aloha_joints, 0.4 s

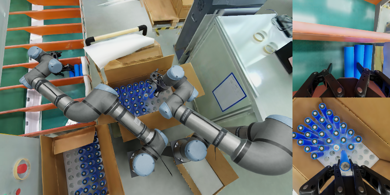R joints -57 -81 -124 -56 93 -17, 423 -28 207, 10 13 -99, 76 -65 -1, 35. L joints -48 -157 -30 -90 77 39, 759 580 51, 6 -25 -97, 4 -97 25, 88. Camera 96 220 1083, 32 -18 -93, -23 -97 11
[-0.842, -2.734, -0.531, -1.569, 1.348, 0.688, 1.00, -1.000, -1.407, -2.172, -0.979, 1.624, -0.288, 0.40]

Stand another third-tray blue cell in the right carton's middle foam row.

[-0.842, -2.734, -0.531, -1.569, 1.348, 0.688, 1.00, -0.976, -1.468, -2.096, -1.074, 1.599, -0.268, 0.00]
